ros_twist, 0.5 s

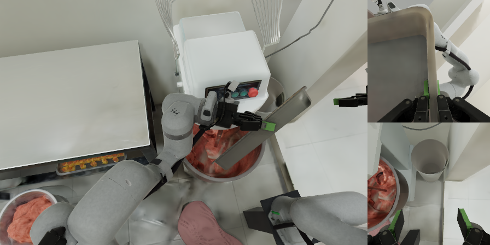R 351 -691 159, 51 1 -86, -2 -100 -2, 88. L 291 -312 272, -54 -82 19, -51 50 70, 10. Camera 126 2 866, 37 -10 -92, -26 -97 0

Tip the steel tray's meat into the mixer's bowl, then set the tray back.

right_twist: {linear: {x: 0.000, y: 0.000, z: 0.000}, angular: {x: 0.00, y: 0.00, z: 0.00}}
right_gripper: {position: 0.088}
left_twist: {linear: {x: 0.129, y: 0.093, z: 0.098}, angular: {x: -0.41, y: 0.47, z: 0.17}}
left_gripper: {position: 0.000}
